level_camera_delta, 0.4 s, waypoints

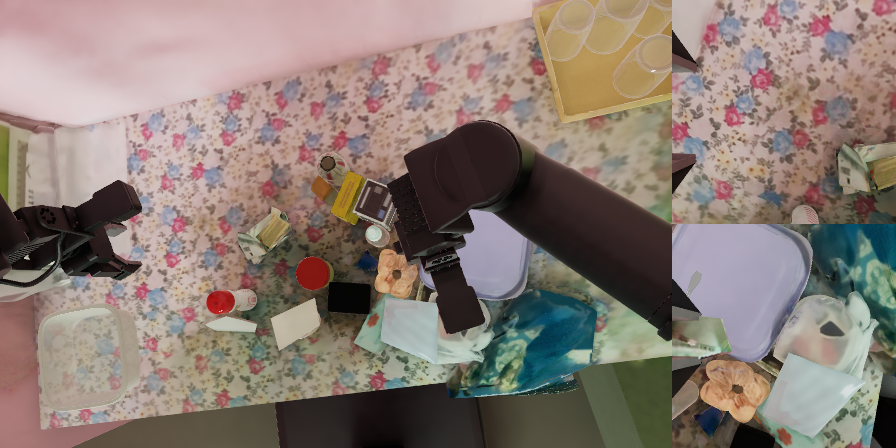R -23 740 50, -2 100 -9, -95 -5 -32, 27. L -518 714 53, 0 100 -1, 47 -1 -88, 61. Camera 870, -22 97 12, 98 22 0

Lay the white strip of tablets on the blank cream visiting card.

R345473445506537498487 L500500500500500500501
